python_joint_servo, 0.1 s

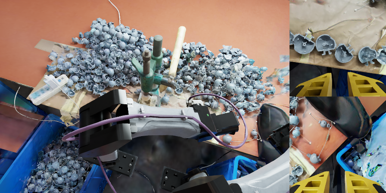R joints -49 69 68 -65 -2 -3, 180 -358 208, 29 -29 -91, -71 -71 0, 13. L joints -63 95 65 -46 -19 -75, 203 -115 91, 39 -4 -92, 23 -96 14, 14. Camera -35 1 702, 44 14 -88, 31 -95 0
right.servo_j([-0.852, 1.202, 1.188, -1.140, -0.027, -0.058])
right.gripper.move(0.013)
left.servo_j([-1.092, 1.658, 1.130, -0.810, -0.329, -1.308])
left.gripper.move(0.014)

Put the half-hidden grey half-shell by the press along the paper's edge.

left.servo_j([-1.107, 1.608, 1.199, -0.982, -0.339, -1.121])
left.gripper.move(0.013)
